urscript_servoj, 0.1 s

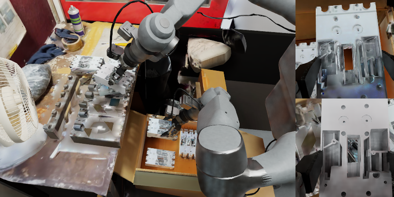R joints 40 70 -70 82 158 -4 81, 646 -57 399, 48 -17 -86, -35 -94 -1, 74. L joints -24 -74 95 -109 -134 -24 -66, 448 1 155, 54 -1 -84, -1 -100 0, 74. Camera 457 451 990, 8 -58 -81, -99 -13 0
servoj([0.6907, 1.2262, -1.2145, 1.4337, 2.7558, -0.0664, 1.4106]) # right
rq_move(67) # right
servoj([-0.4212, -1.2987, 1.6566, -1.9078, -2.3422, -0.4268, -1.1589]) # left
rq_move(67) # left

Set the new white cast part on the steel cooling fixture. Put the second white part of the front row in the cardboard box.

servoj([0.6731, 1.2759, -1.1868, 1.4020, 2.7445, -0.1452, 1.3841]) # right
rq_move(170) # right
servoj([-0.3497, -1.3006, 1.6643, -1.8587, -2.2987, -0.4293, -1.1459]) # left
rq_move(170) # left
